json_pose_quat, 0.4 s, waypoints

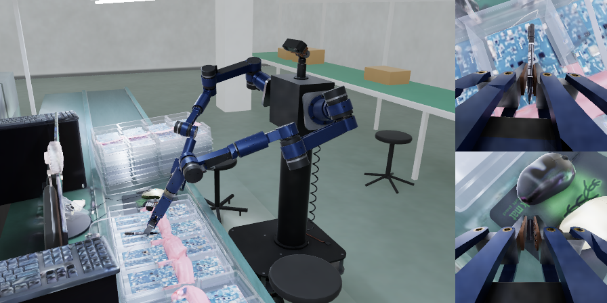R 607 20 21, 44 34 -83, 61 -79 0, 10. L 771 357 68, 46 -19 -87, -39 -92 0, 8. Camera 932 1681 859, -32 -88 -34, -94 34 0
{"right": {"position": [0.607, 0.020, 0.021], "rotation": [0.093, -0.905, -0.310, -0.277], "gripper": 0.010}, "left": {"position": [0.771, 0.357, 0.068], "rotation": [0.050, 0.948, -0.191, 0.251], "gripper": 0.008}}

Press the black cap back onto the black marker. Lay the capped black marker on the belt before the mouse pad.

{"right": {"position": [0.596, 0.029, 0.041], "rotation": [0.085, -0.900, -0.317, -0.287], "gripper": 0.000}, "left": {"position": [0.768, 0.354, 0.096], "rotation": [0.056, 0.947, -0.195, 0.248], "gripper": 0.000}}
